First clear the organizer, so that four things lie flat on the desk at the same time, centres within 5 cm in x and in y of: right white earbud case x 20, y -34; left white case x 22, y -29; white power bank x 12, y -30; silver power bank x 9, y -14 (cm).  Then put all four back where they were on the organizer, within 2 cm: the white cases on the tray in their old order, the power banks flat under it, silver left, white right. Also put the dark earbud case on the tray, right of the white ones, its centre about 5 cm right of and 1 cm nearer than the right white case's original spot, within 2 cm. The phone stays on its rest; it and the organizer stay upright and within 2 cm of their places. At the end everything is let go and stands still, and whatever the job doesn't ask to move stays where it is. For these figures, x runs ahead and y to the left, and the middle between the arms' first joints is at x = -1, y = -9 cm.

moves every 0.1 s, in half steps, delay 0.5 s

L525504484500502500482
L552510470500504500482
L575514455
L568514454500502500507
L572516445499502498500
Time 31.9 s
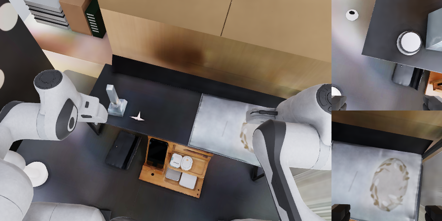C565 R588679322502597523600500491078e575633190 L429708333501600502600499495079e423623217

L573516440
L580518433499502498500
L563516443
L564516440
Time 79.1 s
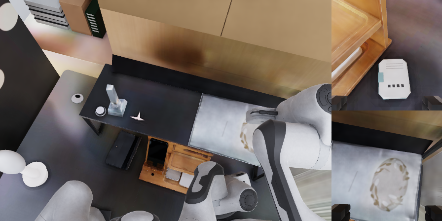C565 R588679322502597523600500491078e575633190 L558774294486592536595502532078e489651230

L397482442491554494500
L395484439491556494500
L398486439491554494500
L421486450491540494500
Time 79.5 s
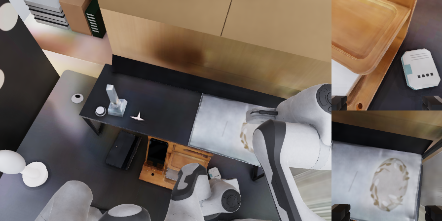C565 R588679322502597523600500491078e575633190 L548774290493595531599502517078e484643232

L433498462491534494500
L447508469492530495500
L461510475492524495500
L475516483492516495500
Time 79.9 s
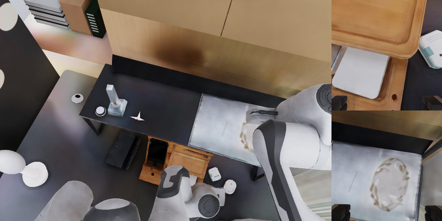C565 R588679322502597523600500491078e575633190 L538774286501595531600501494078e479638234

L486518490492508495500
L493518493494506494500
L496516498495504496500
L498512501497504495500
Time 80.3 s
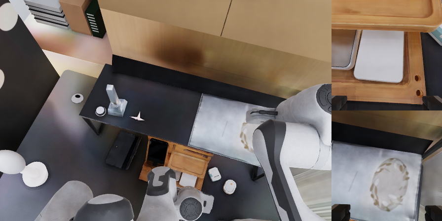C565 R588679322502597523600500491078e575633190 L528776283507595530597501474078e476635236

L502510503498506497500
L505510504500506496500
L509510506500506496500
L510510505500504496500
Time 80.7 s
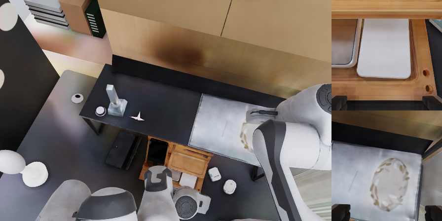C565 R588679322502597523600500491078e575633190 L526778283508596527596500471078e478636239

L510510501500504496500
L508510497498504497500
L507508493498506497500
L506508491498506497500
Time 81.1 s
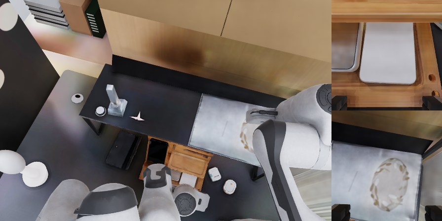C565 R588679322502597523600500491078e575633190 L526779285508596527596500471078e478636241

L506506491500504496500
L506506491500504496500
L505506492
L501506494
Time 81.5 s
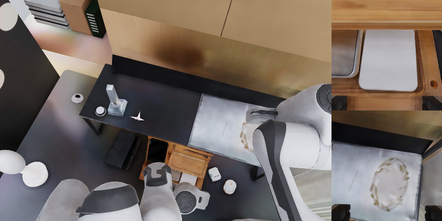C565 R588679322502597523600500491078e575633190 L526779286508596527596500471078e479637242

L501504497
hold
hold
hold
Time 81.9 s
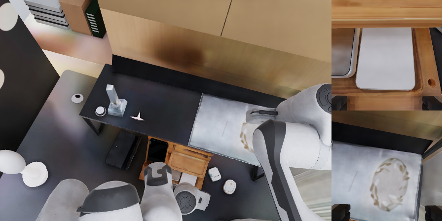C565 R588679322502597523600500491078e575633190 L527780286510596527595499469078e480637242

hold
L502498503
L503498508
L506500513
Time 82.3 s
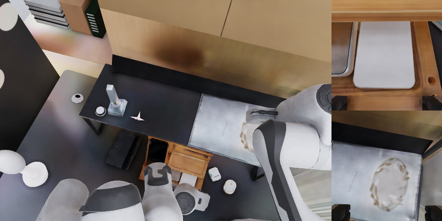C565 R588679322502597523600500491078e575633190 L527780285511596527595498468078e480638243

L505500516
L506502517499500498500
L505504516
L505504516
L505504516499502498500
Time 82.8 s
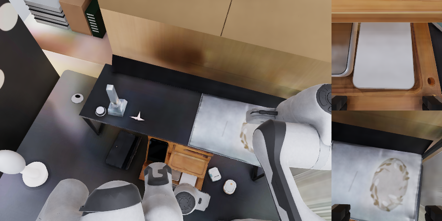C565 R588679322502597523600500491078e575633190 L527780285511596527595498469078e480638243

L506504517
L506504517498504497500
L500500500500500500500
hold
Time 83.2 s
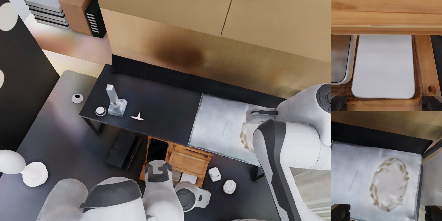C565 R588679322502597523600500491078e575633190 L528780288511596526595497470078e481638245

hold
hold
L498502501
L499502503501502502500
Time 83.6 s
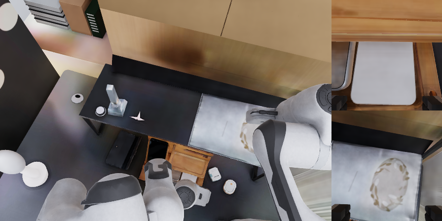C565 R588679322502597523600500491078e575633190 L528780289513596526595495470078e481638247

L500504507
L501504509
L501504509
L501504509
L501504509
L501504509
L501504509
L501504509
L501504509
L500504507
hold
L500496493
L500498493
L500498493
L500498493
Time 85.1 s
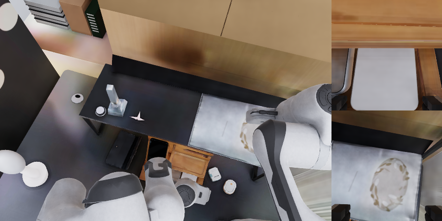C565 R588679322502597523600500491078e575633190 L528781291512596526595496470078e482639247

L500498493
L500498493
L500498493
L498498494
L498498494498502501494
L498498494498502501494
L497498495498500501487
L494496502498498501487
L494496502498498501494
L494496502498498501494
L494484502499498503494
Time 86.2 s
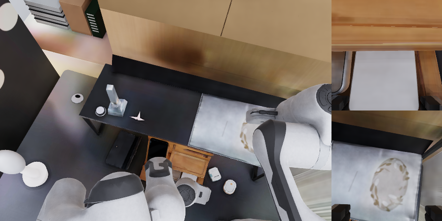C565 R588679322502597523600500491078e575633190 L529781290513596526595496469071e482639248

L494472502499498503504
L496458500
L499444498
L504448476502506499500
